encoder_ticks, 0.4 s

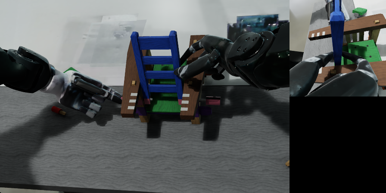R joints -91 -46 114 -8 88 1 -26, 471 -52 154, -10 83 -54, 98 -3 -21, 14, tips 3 93 172, 5 132 183, -7 91 119, -28 92 121, -46 95 119. L joints -87 40 -122 14 -114 11 -2, 453 77 70, -20 -97 -16, 60 1 -80, 27, tips 14 104 164, 16 155 170, 22 103 108, 41 105 108, 58 110 105. Camera -27 -184 720, 58 25 -77, 16 -97 -19
1013,1522,3347,1953,3044,2061,1755,14,3,93,172,5,132,183,-7,91,119,-28,92,121,-46,95,119,1060,2507,663,2204,749,2176,2026,27,14,104,164,16,155,170,22,103,108,41,105,108,58,110,105

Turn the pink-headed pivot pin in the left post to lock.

1013,1522,3347,1953,3044,2061,1755,0,3,93,172,5,131,183,-7,91,119,-28,92,121,-46,95,119,1025,2462,608,2236,681,2188,1985,33,14,104,164,16,155,170,22,103,108,41,105,108,58,110,105
